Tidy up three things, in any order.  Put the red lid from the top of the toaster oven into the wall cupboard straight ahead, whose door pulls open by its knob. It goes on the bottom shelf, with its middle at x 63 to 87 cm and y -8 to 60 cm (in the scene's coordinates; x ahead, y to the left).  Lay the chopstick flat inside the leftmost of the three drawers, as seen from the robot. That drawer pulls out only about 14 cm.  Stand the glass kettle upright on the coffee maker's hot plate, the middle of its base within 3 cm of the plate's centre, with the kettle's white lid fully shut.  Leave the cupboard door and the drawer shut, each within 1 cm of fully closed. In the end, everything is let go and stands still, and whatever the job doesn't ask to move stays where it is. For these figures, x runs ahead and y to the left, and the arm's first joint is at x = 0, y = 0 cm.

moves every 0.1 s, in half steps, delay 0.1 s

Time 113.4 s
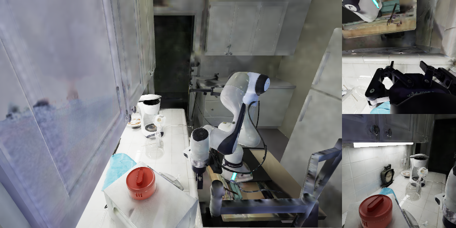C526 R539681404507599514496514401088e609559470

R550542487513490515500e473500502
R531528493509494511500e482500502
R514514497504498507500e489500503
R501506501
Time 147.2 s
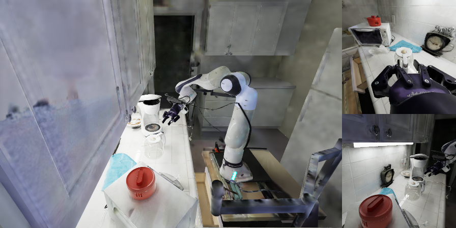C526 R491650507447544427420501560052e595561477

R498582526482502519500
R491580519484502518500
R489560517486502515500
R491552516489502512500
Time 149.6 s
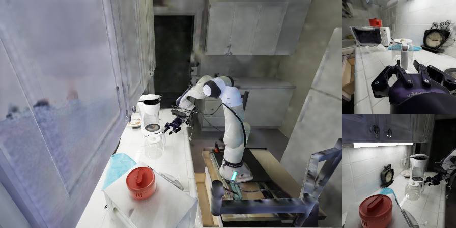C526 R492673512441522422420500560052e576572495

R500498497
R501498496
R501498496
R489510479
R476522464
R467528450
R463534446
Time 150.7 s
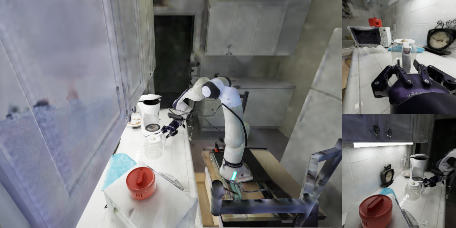C526 R486675504443520420419500558052e573573493

R487516479
R488516481
R489514482504504498500
R488514483504504498500
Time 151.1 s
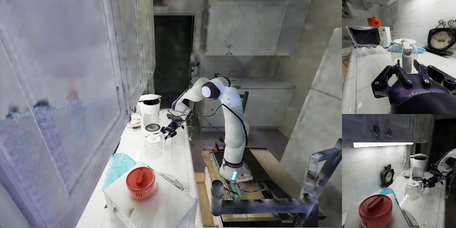C526 R484676501443520421419500558052e572573492

R488514481504504498500
R488514481506504497500
R491514483504504496500
R495512487504504496500
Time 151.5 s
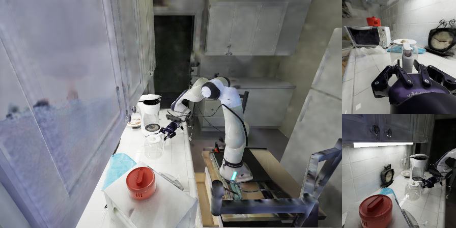C526 R482676499443520421419500559052e572573492

R498510493
R498510496503504497500
R500508497503504497500
R500508497503504497500
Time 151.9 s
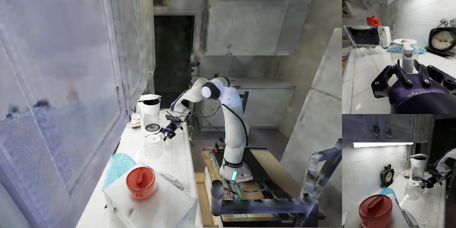C526 R482677498443520421419500559052e571573492

R501506496
R501502496
hold
R503494503
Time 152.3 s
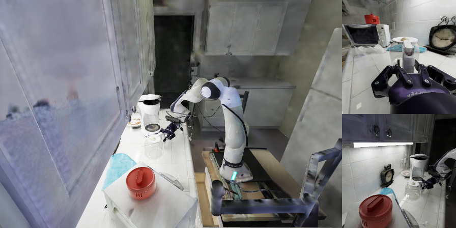C526 R481679497442522421420501559052e571573491

R503492503
R503494503
hold
hold
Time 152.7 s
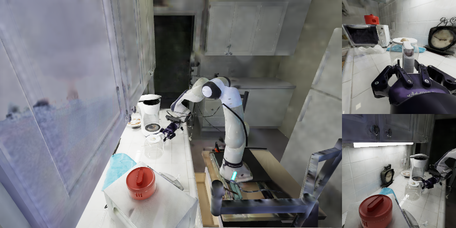C526 R482678498441522422420500560052e572573491

hold
hold
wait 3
R500502500501500499460
R500502500501500499460
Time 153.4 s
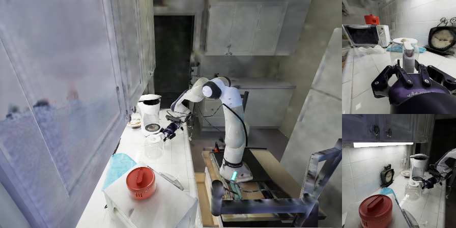C526 R482678498441522422420500560051e572572491

R500502500500500500460
R500502500500498500460
R499500499500498500470
R500500500500498500472
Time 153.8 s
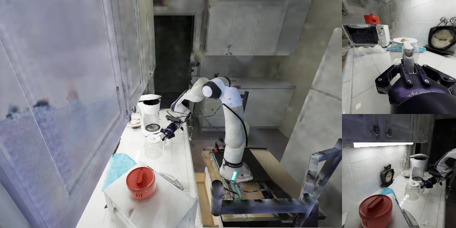C526 R482678498441522422420500560028e572572491

R500500500500498500472
R500500500500498500472
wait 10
R500474500
R500446500
R500420500
R501394499
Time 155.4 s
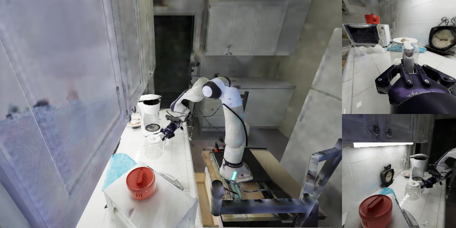C526 R481677498443523421419500559028e573572491

R503394497
R504404496
R519428515497508503490
R531450534496512502490
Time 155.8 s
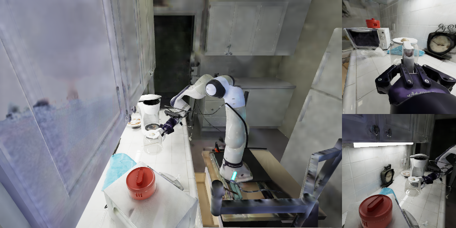C526 R480667499443524422419499559028e577569488

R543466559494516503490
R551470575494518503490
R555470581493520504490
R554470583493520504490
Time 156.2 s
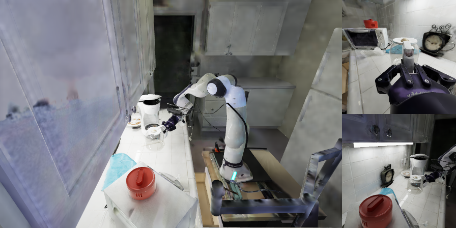C526 R485666508439526425423500563028e580568488

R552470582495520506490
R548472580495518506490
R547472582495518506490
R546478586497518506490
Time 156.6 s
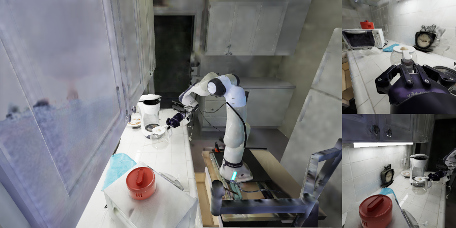C526 R492664520432524431429500570028e583568490

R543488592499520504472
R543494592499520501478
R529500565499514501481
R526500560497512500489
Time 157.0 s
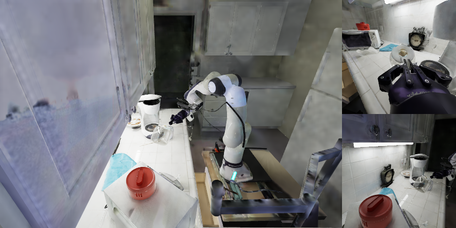C526 R499662533426523437435499576008e585568493

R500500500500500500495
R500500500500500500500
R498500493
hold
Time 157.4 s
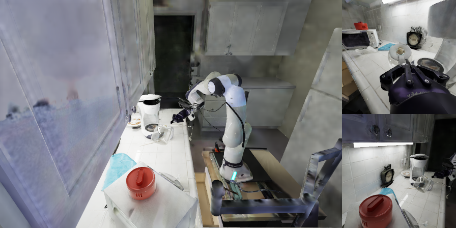C526 R500663536425524439437499577000e585568494

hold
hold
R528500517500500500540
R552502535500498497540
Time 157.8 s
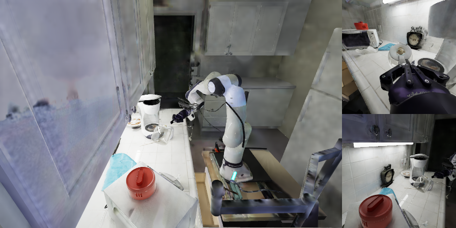C526 R500663535425524438436499577001e585568494

R551500534501498499540
R552512538501498499540
R546524532503496497532
R542532528503494497523
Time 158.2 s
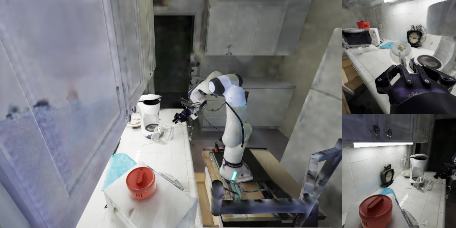C526 R508664540426526438436500577033e586569495

R528526520503496500514
R522528518503496500506
R517528514504496501500
R516526512506494500500
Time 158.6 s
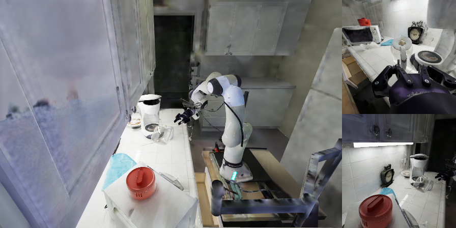C526 R512668542427529438435502576052e586570498

R516524512504496501500
R513520512
R513520512504496501500
R515518511
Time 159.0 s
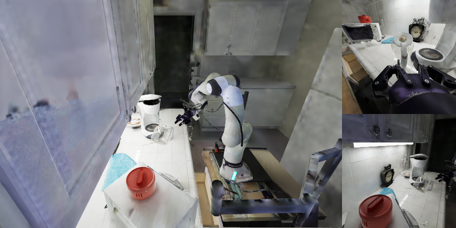C526 R514671543429531437434502575052e584572499

R515518511504496501500
R510514510
R509508508
R507504507
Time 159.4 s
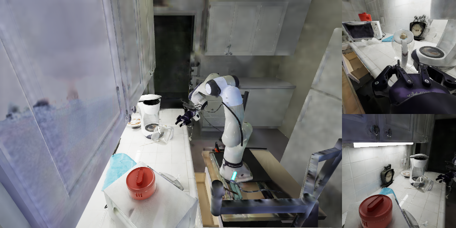C526 R515673544430532436433502574052e584572501

R506502505
R506500505
R506500505
R504500504
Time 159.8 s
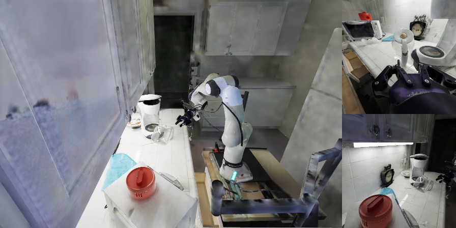C526 R515674544430532436433502574052e583573501

R503500503
hold
hold
hold
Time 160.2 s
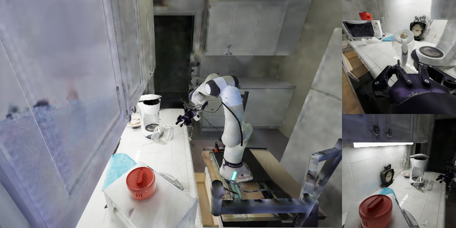C526 R516674545430532436433500574052e583573501

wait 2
R482510484499502501500
R465522467497502503500
R450530457496502504500
R443534453496504504500
R452530464497506503500
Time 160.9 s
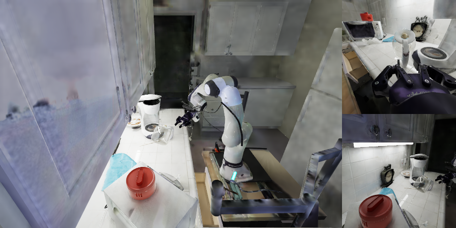C526 R513675541431530434431500573052e582574502

R459528470500508503500
R465522479501508501500
R468518481501508501500
R474514487503508500500
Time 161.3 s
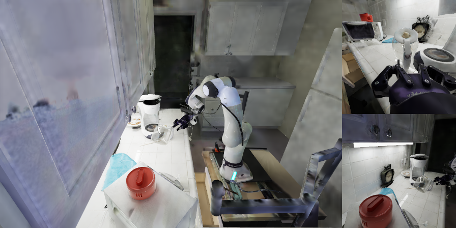C526 R508678536430527433431501572052e579575502

R476514488503508500500
R476514488503508500500
R474514487503508500500
R474516484501508499500
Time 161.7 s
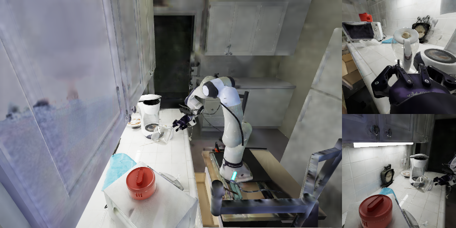C526 R506679535430526433431500572052e579575502

R474518484501508499500
R478516488501508499500
R483514492501508499500
R487512496504508498500
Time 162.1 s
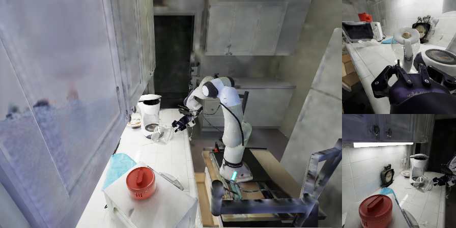C526 R504680533430526433431500573052e578575501

R489510498504508498500
R489510498504508498500
R489508498501508499500
R491506495501506499500
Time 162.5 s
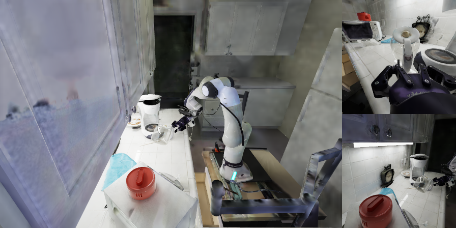C526 R503681533429526434432500573052e578575501

R494500495
R497496497
R499492499
R500492500
